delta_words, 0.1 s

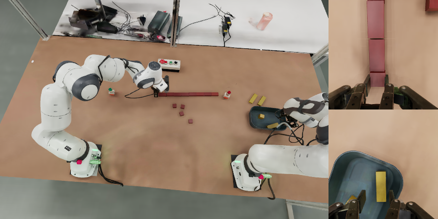R 811 1081 376, 0 100 0, 28 0 -96, 47. L -42 1161 617, 0 100 -1, 2 -1 -100, 28. Camera 1178, 1 92 39, 100 -2 0

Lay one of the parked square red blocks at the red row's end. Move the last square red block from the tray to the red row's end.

R left 1 down 1 away 3 tipaway 0 open 1 L right 0 tipaway 0 close 27
